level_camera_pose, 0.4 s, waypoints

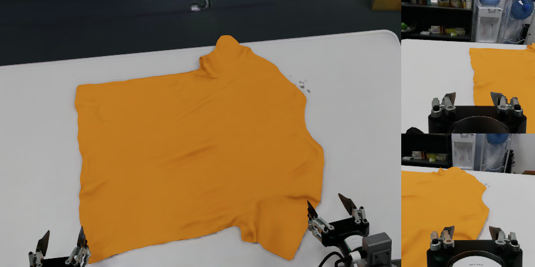R 253 1001 399, -17 51 84, 98 -3 22, 66. L -266 991 328, -6 47 88, 99 -8 10, 66. Camera 1076, 0 87 48, 100 0 0
R563750350483551584598497522066 L434748332494547588599492510066

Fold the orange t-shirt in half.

R568759379486552584599500516045 L435759360488553584599499514045
